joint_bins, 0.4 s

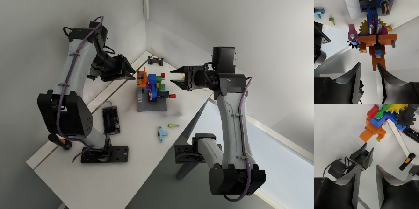R joints -2 50 60 -57 -35 90, 218 -87 280, 57 55 -61, -74 2 -68, 26. L joints -4 85 84 -81 25 -95, 265 80 226, 8 -43 -90, 100 0 9, 26. Camera -192 -8 837, 47 -2 -88, -2 -100 1

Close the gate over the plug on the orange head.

128 128 128 128 128 128 78 115 83 82 163 122 154 105
